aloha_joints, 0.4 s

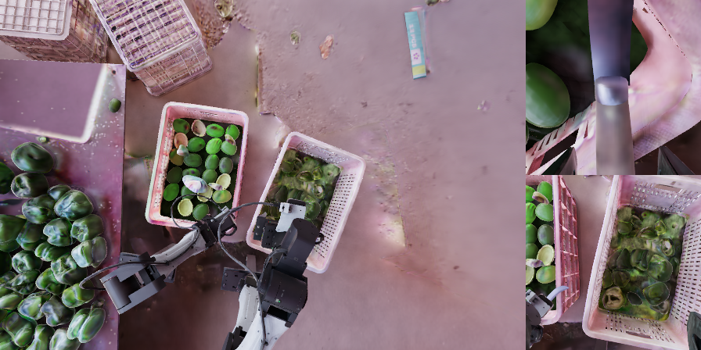R joints -14 77 98 -84 -6 -12, 272 -242 665, 46 0 -89, -2 -100 0, 98. L joints -50 109 48 -31 0 -11, 172 -13 301, -2 3 -100, -63 -78 -2, 50. Camera 327 -151 1360, 8 -3 -100, 15 -99 4
[-0.876, 1.900, 0.840, -0.547, -0.008, -0.198, 0.51, -0.239, 1.342, 1.711, -1.470, -0.105, -0.201, 1.00]

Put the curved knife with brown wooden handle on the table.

[-0.869, 1.908, 0.830, -0.505, -0.009, -0.183, 0.50, -0.239, 1.342, 1.711, -1.470, -0.105, -0.201, 1.00]
